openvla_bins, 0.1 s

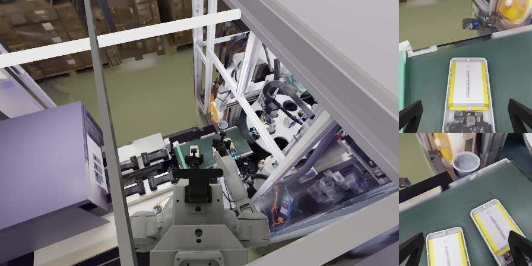R 169 60 1518, 12 -32 94, 99 13 -8, 89. L -42 165 1504, -5 -44 90, 100 -4 4, 89. Camera 1599, 0 -54 -84

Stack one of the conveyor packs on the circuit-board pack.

128 128 128 128 128 128 255 129 129 137 123 128 130 254
